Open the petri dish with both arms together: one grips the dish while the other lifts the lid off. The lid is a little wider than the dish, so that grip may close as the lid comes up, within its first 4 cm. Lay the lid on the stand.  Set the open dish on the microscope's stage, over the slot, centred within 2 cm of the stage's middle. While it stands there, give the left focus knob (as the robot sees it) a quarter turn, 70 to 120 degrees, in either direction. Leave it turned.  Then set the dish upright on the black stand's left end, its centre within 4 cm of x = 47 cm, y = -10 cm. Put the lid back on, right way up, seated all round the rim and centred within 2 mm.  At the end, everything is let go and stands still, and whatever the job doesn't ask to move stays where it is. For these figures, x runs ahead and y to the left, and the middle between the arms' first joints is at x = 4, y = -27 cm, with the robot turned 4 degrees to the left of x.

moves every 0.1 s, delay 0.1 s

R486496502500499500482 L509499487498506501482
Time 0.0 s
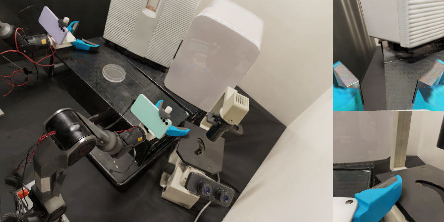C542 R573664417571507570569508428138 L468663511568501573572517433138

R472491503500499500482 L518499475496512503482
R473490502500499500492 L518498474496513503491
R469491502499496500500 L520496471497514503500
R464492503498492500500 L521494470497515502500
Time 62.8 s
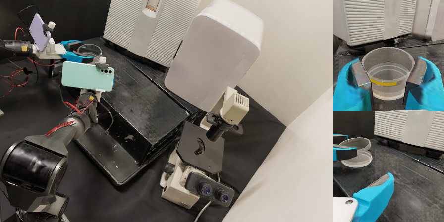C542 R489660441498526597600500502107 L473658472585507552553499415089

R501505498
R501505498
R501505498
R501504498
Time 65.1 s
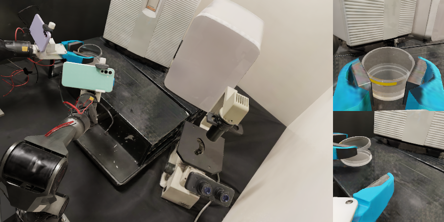C542 R489661440498527596600500502107 L474658472585506552552499415089

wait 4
L499507500
L498514500
L498514500
L498511501
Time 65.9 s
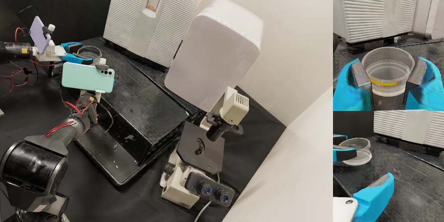C542 R489661440498527596600500502107 L473661471585507552552499415089

L498507502
L501503503
L503501504
L505499504
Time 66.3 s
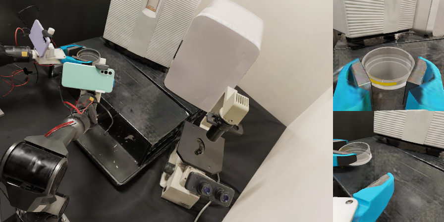C542 R489661440498527596600500502107 L473664472585507552553499415089

L506498504500500501500
L506499504498500504500
L505501503496500507500
L503502503495500509500
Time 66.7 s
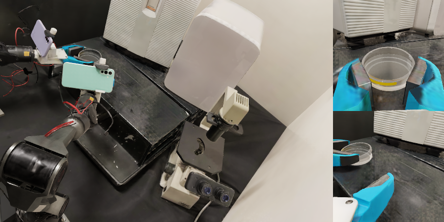C542 R489661440498527596600500502107 L475665473585510552553499415089

L502503501494500510500
L502503501494500511500
L501503500494501511500
L501502499495501507500
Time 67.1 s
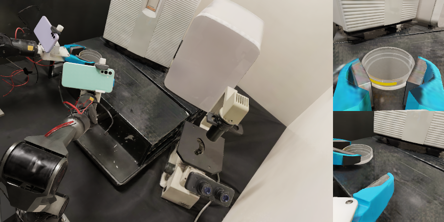C542 R489661440498527596600500502107 L475666474583521552553499415089

L499500499497500504500
hold
L498500501
L498500501
